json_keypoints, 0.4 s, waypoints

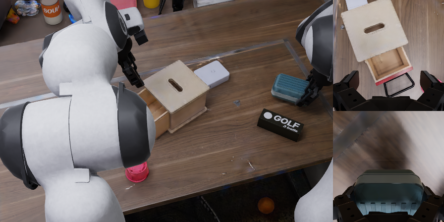R 503 -455 42, 21 28 -94, -77 64 2, 75. L 559 58 254, 0 -34 -94, -100 0 0, 85. Camera -278 229 1212, 58 -18 -80, -29 -96 0
{"right": {"points": [477.8, -489.2, 154.2, 539.2, -485.7, 40.8, 466.8, -425.0, 42.9]}, "left": {"points": [559.5, 99.1, 367.1, 506.9, 57.9, 254.6, 611.5, 57.7, 254.4]}}

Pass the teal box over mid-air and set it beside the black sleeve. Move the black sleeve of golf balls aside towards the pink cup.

{"right": {"points": [480.1, -497.2, 132.3, 527.0, -483.3, 19.4, 485.3, -448.1, 19.6]}, "left": {"points": [559.6, 99.0, 366.9, 506.8, 57.8, 254.4, 611.8, 57.4, 254.2]}}
